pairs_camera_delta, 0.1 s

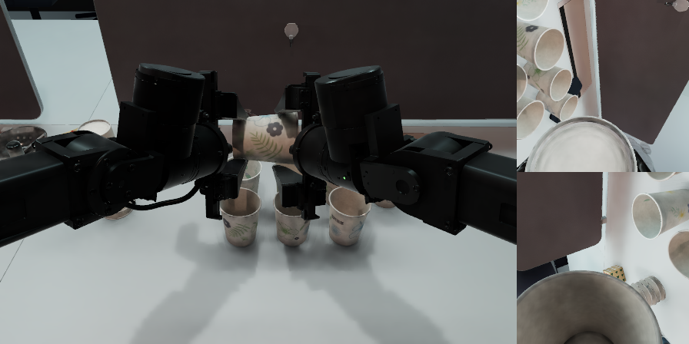R 28 -42 567, -41 -20 89, -1 98 21, 74. L -22 -43 565, 43 -20 88, 0 -98 -22, 55. Camera 583, 0 -76 -65

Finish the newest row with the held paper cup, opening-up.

R: position x=-2 y=-3 z=-1 rotation rx=+0.5 ry=-0.4 rz=-0.3 grip=-16 | L: position x=+0 y=+0 z=+0 rotation rx=-0.2 ry=+0.1 rz=-0.3 grip=-6
